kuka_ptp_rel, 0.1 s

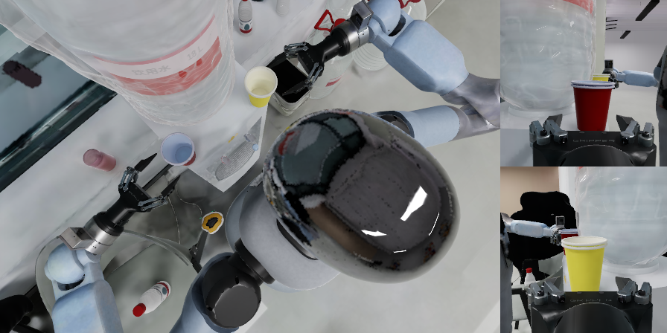R joints -124 31 97 124 72 -9 -71, 262 -197 877, 25 96 -14, 97 -25 -1, 81. L joints 123 -11 -83 -117 -80 -8 69, 293 149 870, 5 -100 0, -100 -5 1, 80. Camera 75 80 1467, 13 -12 -98, -70 -71 0

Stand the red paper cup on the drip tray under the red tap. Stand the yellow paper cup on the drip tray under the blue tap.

R: PTP_REL {A1 0.20, A2 -1.53, A3 -1.34, A4 1.18, A5 0.10, A6 0.46, A7 2.53}
R: GRIP(75.9)
L: PTP_REL {A1 0.12, A2 1.16, A3 0.50, A4 -1.46, A5 0.03, A6 -0.45, A7 -2.64}
L: GRIP(75.1)
